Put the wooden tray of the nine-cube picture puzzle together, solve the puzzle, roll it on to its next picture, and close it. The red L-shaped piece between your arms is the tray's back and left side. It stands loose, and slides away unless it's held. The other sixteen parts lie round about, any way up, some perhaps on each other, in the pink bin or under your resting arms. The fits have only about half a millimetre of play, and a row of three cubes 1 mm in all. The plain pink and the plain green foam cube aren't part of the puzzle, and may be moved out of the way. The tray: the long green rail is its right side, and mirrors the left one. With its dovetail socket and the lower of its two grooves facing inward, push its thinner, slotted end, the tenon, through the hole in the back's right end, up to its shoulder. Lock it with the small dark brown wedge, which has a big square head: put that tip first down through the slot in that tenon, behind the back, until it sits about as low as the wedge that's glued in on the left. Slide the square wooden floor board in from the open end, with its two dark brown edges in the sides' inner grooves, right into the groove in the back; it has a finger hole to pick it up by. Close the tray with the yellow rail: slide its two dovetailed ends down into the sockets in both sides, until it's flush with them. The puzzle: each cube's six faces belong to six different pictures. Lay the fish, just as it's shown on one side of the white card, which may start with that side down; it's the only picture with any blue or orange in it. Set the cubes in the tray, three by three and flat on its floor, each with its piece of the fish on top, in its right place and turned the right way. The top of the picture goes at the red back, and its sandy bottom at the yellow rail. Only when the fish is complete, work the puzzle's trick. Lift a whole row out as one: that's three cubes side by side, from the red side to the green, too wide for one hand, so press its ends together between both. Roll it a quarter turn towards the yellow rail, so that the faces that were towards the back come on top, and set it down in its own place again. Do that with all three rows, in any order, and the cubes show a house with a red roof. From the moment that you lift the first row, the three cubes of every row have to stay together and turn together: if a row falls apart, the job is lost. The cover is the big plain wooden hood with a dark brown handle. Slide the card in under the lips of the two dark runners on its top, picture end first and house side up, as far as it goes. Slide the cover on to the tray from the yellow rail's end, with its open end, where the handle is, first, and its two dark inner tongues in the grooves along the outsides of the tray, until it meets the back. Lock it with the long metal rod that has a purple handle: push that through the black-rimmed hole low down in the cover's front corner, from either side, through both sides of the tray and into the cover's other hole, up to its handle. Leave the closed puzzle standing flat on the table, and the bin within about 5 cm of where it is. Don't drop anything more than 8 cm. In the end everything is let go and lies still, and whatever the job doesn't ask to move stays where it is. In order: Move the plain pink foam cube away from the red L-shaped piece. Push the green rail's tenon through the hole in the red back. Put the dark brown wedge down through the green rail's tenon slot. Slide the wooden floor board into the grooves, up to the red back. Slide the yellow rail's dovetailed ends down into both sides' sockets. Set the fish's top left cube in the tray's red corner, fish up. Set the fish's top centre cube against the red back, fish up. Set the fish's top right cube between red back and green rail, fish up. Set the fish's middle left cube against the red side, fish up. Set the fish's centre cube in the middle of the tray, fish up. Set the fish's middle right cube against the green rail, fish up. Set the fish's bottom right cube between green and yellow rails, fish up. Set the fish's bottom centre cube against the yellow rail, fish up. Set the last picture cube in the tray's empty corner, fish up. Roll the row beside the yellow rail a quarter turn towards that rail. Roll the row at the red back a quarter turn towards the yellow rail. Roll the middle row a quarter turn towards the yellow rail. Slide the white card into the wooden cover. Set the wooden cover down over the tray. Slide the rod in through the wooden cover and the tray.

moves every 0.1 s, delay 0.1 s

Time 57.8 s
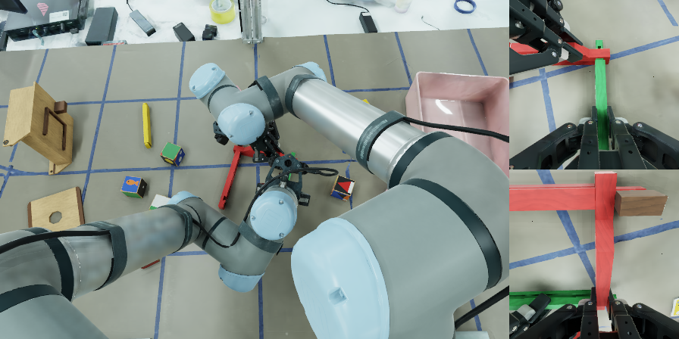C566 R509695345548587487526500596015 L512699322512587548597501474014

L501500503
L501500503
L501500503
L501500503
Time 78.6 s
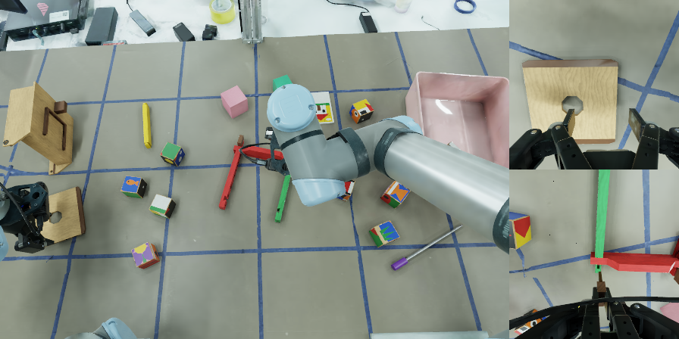C566 R518679348509594532403501524011 L362693296500600500533500406071

R502499506502503501490
R502500503
hold
hold
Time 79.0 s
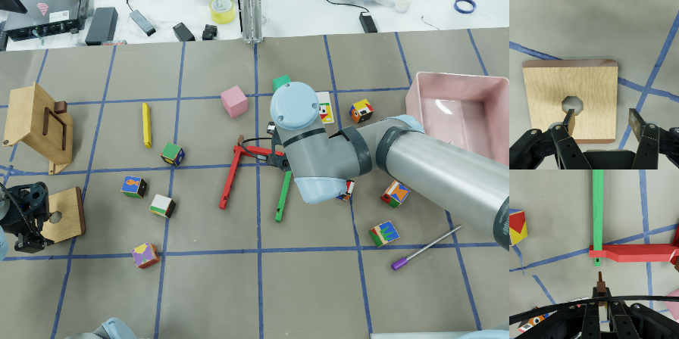C566 R519678349509594534403500526011 L362693296500600500533500406071

hold
R501510500
R501526499
R501535498
R501531498
R501522498
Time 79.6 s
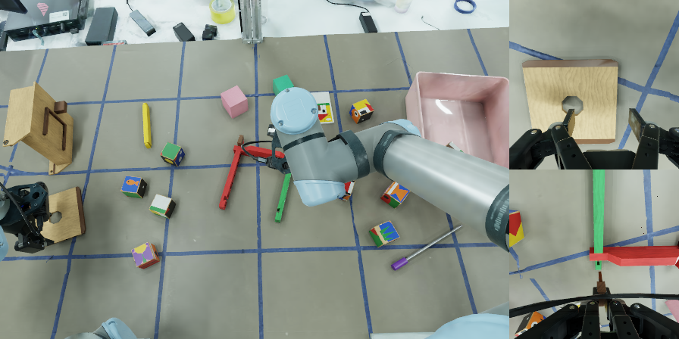C566 R519684349509594534403500526011 L362693296500600500533500406071

R501513499
R500507499
R500503499
hold
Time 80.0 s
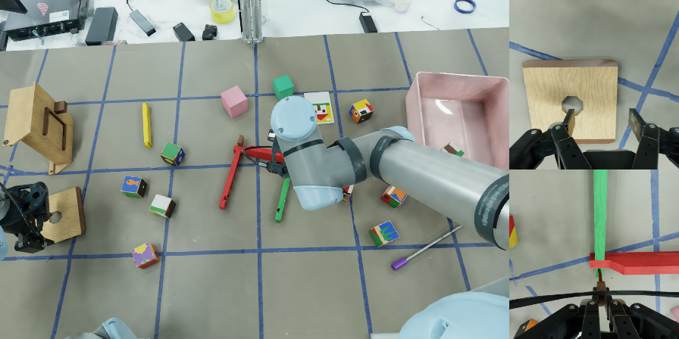C566 R519687349509594534403500526011 L362693296500600500533500406071

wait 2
R500502499500500501490
R500503499
R500504499
R500504500
R500504499
